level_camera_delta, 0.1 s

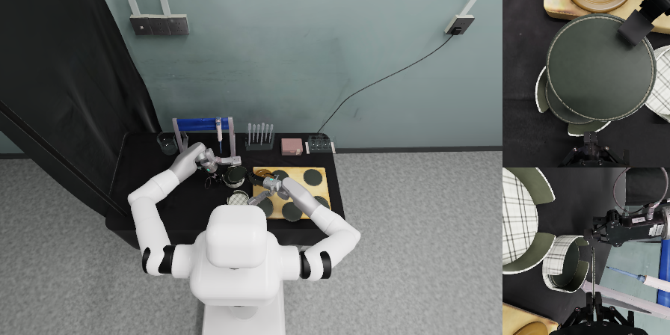R -3 1226 636, -75 45 48, -38 -89 24, 4. L -129 1286 651, 27 96 5, 18 0 -98, 0. Camera 1329, 2 87 49, 100 -2 0

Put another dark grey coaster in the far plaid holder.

R489499506495499491496 L500500500
